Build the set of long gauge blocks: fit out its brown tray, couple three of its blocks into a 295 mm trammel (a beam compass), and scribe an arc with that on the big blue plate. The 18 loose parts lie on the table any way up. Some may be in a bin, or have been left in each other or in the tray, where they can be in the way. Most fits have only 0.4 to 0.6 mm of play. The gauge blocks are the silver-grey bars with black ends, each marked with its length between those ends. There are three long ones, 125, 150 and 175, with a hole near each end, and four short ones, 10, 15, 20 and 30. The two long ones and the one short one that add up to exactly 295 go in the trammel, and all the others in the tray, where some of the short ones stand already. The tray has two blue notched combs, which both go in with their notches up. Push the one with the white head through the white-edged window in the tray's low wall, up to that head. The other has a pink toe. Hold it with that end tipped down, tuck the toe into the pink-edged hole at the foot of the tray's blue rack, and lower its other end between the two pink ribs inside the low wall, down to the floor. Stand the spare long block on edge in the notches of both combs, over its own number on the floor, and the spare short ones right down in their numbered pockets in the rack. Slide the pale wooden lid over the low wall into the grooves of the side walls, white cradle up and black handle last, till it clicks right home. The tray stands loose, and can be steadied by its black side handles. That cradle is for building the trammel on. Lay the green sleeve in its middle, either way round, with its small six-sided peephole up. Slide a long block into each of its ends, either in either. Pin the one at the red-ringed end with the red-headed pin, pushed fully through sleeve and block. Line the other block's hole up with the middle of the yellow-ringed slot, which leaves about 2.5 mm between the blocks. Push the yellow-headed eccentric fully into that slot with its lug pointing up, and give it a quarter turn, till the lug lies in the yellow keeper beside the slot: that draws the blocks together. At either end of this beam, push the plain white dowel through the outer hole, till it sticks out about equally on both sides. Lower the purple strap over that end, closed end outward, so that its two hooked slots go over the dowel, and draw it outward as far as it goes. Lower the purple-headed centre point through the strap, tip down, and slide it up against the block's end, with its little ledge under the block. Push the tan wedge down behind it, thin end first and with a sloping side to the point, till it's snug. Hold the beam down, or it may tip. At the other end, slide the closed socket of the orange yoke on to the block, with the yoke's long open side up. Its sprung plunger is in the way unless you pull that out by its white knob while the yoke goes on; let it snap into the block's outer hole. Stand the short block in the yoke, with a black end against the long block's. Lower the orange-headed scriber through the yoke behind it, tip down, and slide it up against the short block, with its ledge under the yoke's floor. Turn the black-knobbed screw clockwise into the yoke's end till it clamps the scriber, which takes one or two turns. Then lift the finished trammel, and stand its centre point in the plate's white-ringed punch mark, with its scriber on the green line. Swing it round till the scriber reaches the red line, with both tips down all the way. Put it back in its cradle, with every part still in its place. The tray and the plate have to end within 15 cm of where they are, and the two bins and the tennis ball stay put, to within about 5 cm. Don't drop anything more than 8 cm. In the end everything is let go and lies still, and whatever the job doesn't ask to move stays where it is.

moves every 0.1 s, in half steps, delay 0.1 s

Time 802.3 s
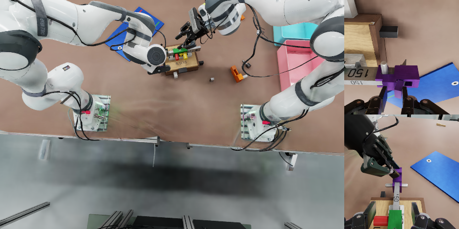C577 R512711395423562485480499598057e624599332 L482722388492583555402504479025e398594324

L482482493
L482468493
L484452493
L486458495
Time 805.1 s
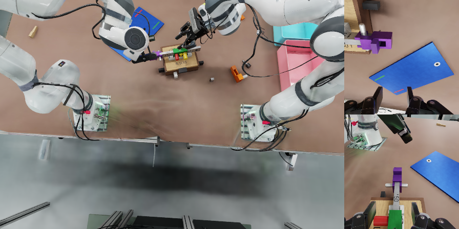C577 R512711395423562485480499598057e624599332 L465703393492583556403506476040e360600347

L466492502496508504500
L470492502498508504500
L474494500496508504500
L476494499496508504500
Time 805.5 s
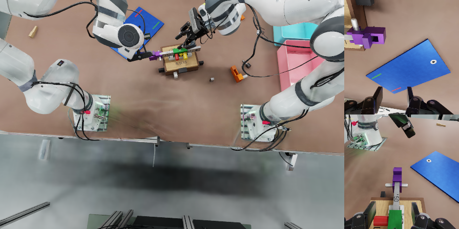C577 R512711395423562485480499598057e624599332 L461701394492583556403506477040e354603348

L478494499496508504500
L476494501498506504500
L482496499498506504500
L486498497498508506500e481512509
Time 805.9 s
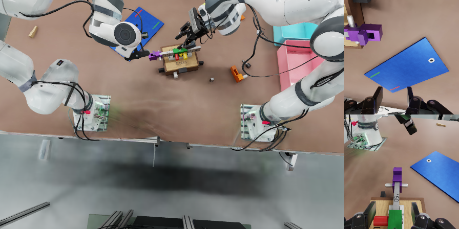C577 R512711395423562485480499598057e624599332 L458700395492583556403507476040e351604348

L492500494496508506500e487510509
L494502494496508506500
L498502494496508504500
L498502494496508504500
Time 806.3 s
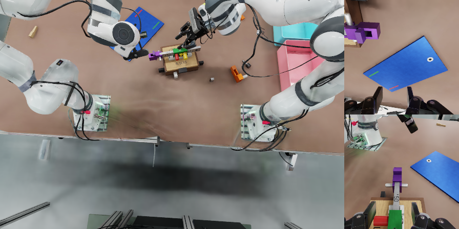C577 R512711395423562485480499598057e624599332 L457700395492583556403506477040e349605349

L498502494496506504500
L498502496
L500502496
L502502496
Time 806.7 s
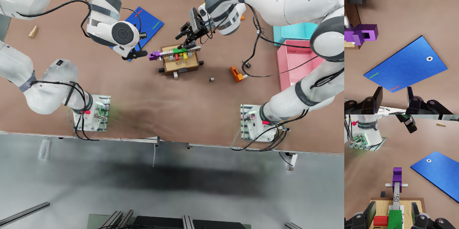C577 R512711395423562485480499598057e624599332 L457700395492583555402504480040e348606349

L502504498
L502504498
hold
hold
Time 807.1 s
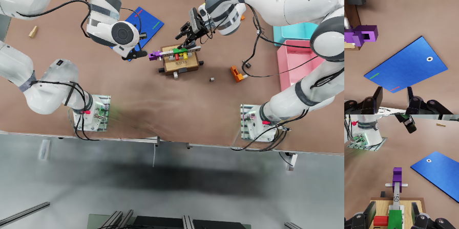C577 R512711395423562485480499598057e624599332 L457700395492583555402504480040e348606349

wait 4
L498500500e502498498
L492508500494496500500e502498500
L482520501488492503500e502500500
L470534502478486503500e502500502
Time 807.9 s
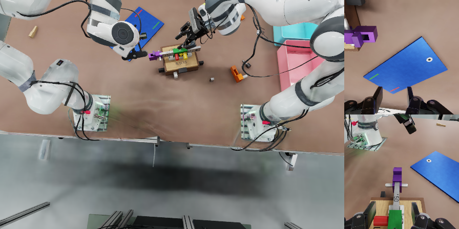C577 R512711395423562485480499598057e624599332 L456701395492584554402503480040e348606350

L460546500468480504500e502502504
L454552501460476504500e502502504
L448558499452474503500e502502504
L446560499448470501500e500502504
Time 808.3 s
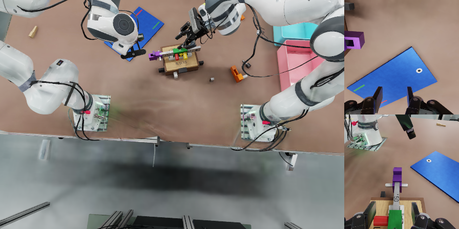C577 R512711395423562485480499598057e624599332 L449708394484591540405497470040e347607351

L446562497442466497500e500500502
L444562497440460494500e500500500
L446558499437454490500e500498498
L446552505437448486500e500496494
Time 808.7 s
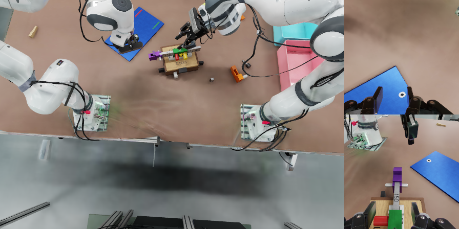C577 R512711395423562485480499598057e624599332 L440719391481598506411485456040e346610354

L449546513439444480500e499494490
L449538525442438475500e501492486
L450532541446434473500e501488482
L445526559452428469500e503486482
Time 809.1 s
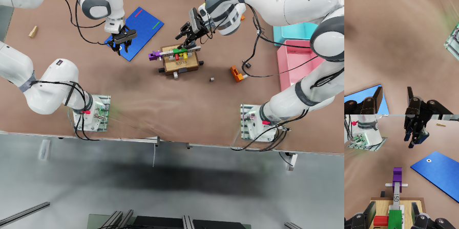C577 R512711395423562485480499598057e624599332 L433727390495594467424475440040e342613356

L443520578458424468500e503486480
L432516598466418466500e503484478
L417514615474414465500e501484476
L396512632480408467500e500482472
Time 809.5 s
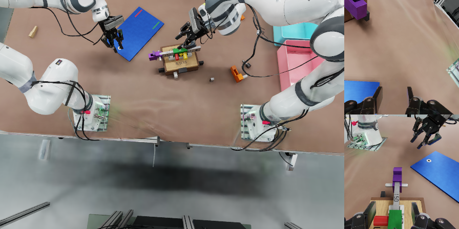C577 R512711395423562485480500598057e624599332 L425731399530579447446468422040e339615355

L370512644488406471500e498482470
L345512652496402474500e498482468
L317510653503400478500e496482466
L288508649509400483500e496482464
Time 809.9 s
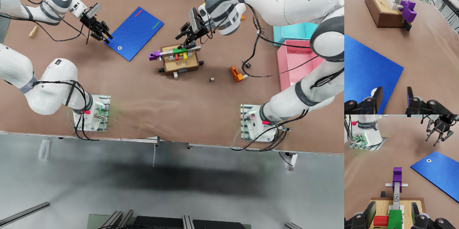C577 R512711395423562485480500598057e624599332 L408734419567564463482466408040e335616353

L260506637513400489500e498482464
L321500593512430497500e504480472
L306496578514432501500e504480472
L286492571516428503500e504480472
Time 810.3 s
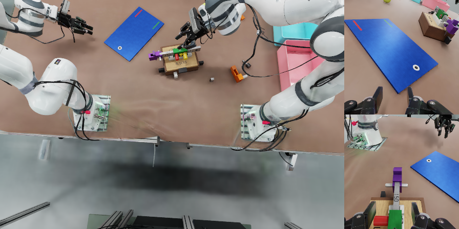C577 R512711395423562485480500598057e624599332 L376737437582558500523469408040e332616349

L240490568518416507500e504480468
L292488540515438509500e506480472
L277484521515438511500e504482470
L268478510517436513500e504482470
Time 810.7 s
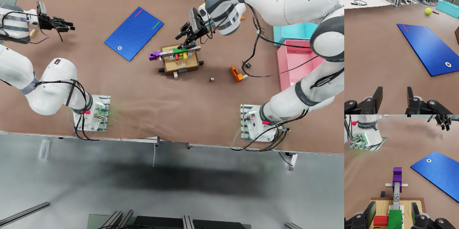C577 R512711395423562485480500598057e624599332 L344738445576557533554474420040e330616345

L235474498519428517500e504482468
L297476488513446515500e506482474
L298470472513448515500e506482472
L302464466513448517500e506482472
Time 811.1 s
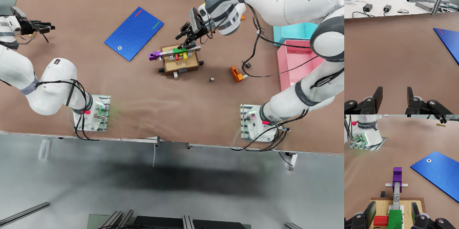C577 R512711395423562485480500598057e624599332 L311737445559557558577483438040e328616342

L287462455513444519500e506482472
L288458441511446519500e506482470
L312458435511452519500e506484472
L342460439509460517500e506484474
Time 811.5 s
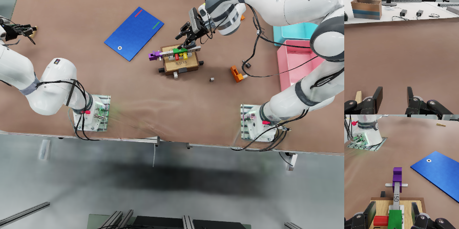C577 R512711395423562485480500598057e624599332 L282734439538556573591492459040e328615339

L381464449507468514500e509484479
L418472463505476512500e509486485
L451476477502484508500e511486489
L471482486502490508500
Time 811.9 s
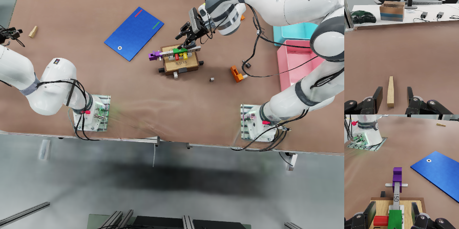C577 R512711395423562485480500598057e624599332 L266731433525555579596497471040e327615337

L479482489500492506500
L479482489500492506500
L481484489500492506500
L481484489500492506500
L485484489500494504500
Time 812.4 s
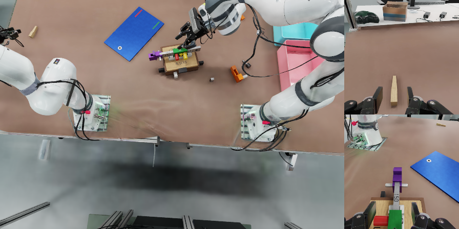C577 R512711395423562485480499598057e624599332 L264731432523555580596498473040e327615336

L493488488
L501494490
L506500492
L508504494
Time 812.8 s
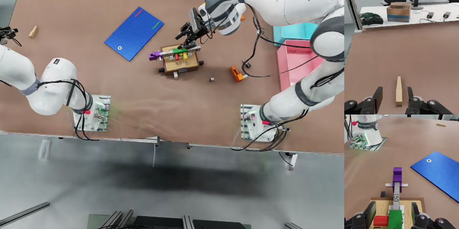C577 R512711395423562485480500598057e624599332 L262728432521556581597500475040e328613336

L506504498
L504502500
hold
hold
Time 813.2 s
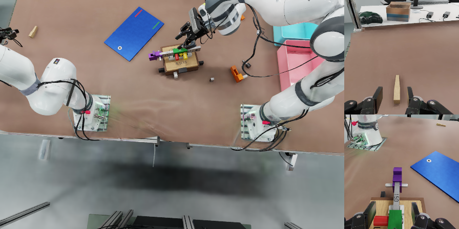C577 R512711395423562485480500598057e624599332 L263729431521556580597499475040e329613336

hold
L498528502
L498552502502500502500
L498572504
L496566506
L494564508
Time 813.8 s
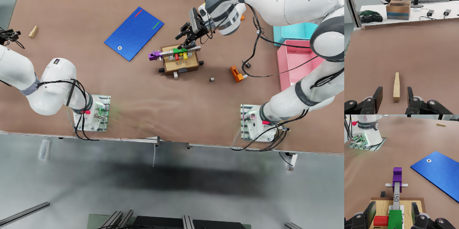C577 R512711395423562485480500598057e624599332 L264733430520556581597501476040e328614336

L491556511
L487548513
L483544515
L481540517
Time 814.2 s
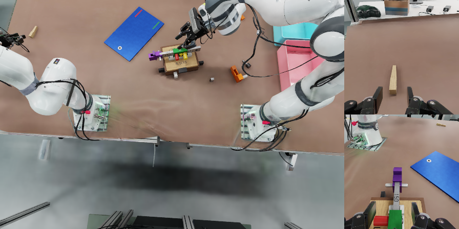C577 R512711395423562485480500598057e624599332 L265740429520556580597500475040e325617337

L481536517
L481536517
L481534517
L481534517
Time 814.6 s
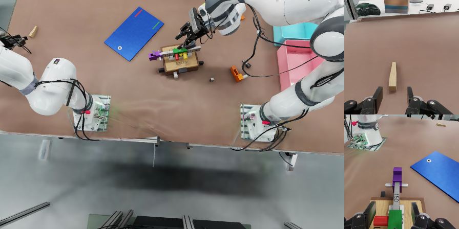C577 R512711395423562485480500598057e624599332 L265743429520556580597500475040e323619338

L481530517
L483524517
L483518517
L483516517
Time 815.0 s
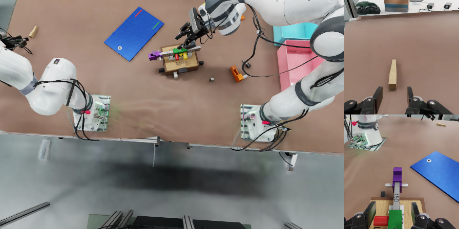C577 R512711395423562485480500598057e624599332 L265746429520556580597500475040e322620338

L483514517
L483514517
L485514515
L489512511
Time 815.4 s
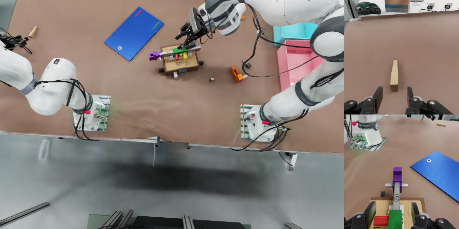C577 R512711395423562485480500598057e624599332 L264746430520556581597501475040e321621338

L494508504
hold
hold
L504494496
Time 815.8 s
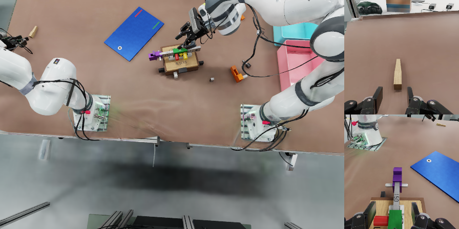C577 R512711395423562485480500598057e624599332 L262748432520555581597500476040e319624339

L504494498
L506494498
L506494498
L504496496
L504496496
L504496496
L504496496
L504496496
L506498496
L506500496
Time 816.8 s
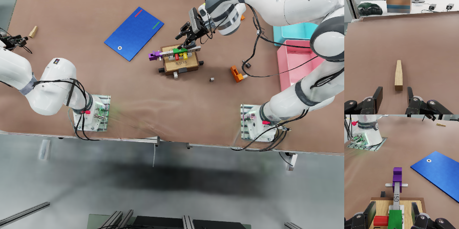C577 R512711395423562485480500598057e624599332 L262747432520555581597501476040e319624339

L508502494
L506502496
L504502496
hold
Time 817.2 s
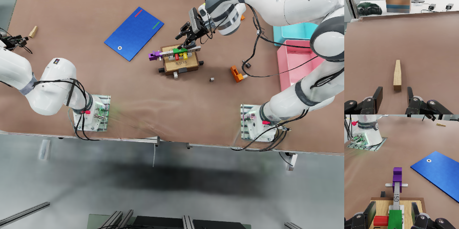C577 R512711395423562485480500598057e624599332 L263747432520555581597501476040e320623339

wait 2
L503512518
L508522534
L510526539
L509534546
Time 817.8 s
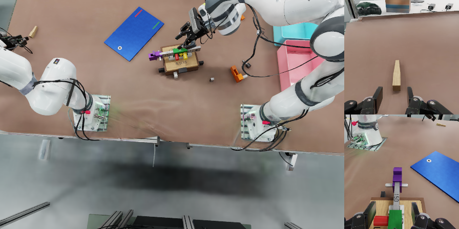C577 R512711395423562485480500598057e624599332 L264747432520555581597501475040e320623339

L505536548
L499536546
L493532545
L486526541
